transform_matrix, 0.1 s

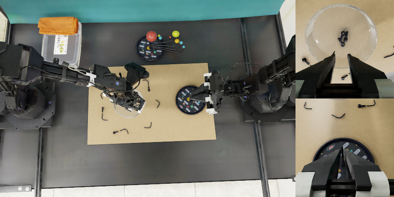R 6 -178 53, 2 86 -51, 100 -3 -1, 1. L -18 82 60, 0 1 -100, -48 -88 0, 19. Camera -303 -6 1066, 29 0 -96, -3 -100 -1
right matrix: 0.025 1.000 0.018 0.006 0.507 -0.028 0.862 -0.178 0.862 -0.012 -0.507 0.053; gripper: 0.001
left matrix: 0.879 -0.476 -0.002 -0.018 -0.476 -0.879 0.005 0.082 -0.004 -0.004 -1.000 0.060; gripper: 0.019

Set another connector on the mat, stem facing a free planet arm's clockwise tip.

right matrix: 0.025 1.000 0.019 0.006 0.509 -0.029 0.861 -0.178 0.861 -0.012 -0.509 0.053; gripper: 0.000
left matrix: 0.880 -0.474 -0.001 -0.019 -0.474 -0.880 0.001 0.082 -0.001 0.000 -1.000 0.055; gripper: 0.018
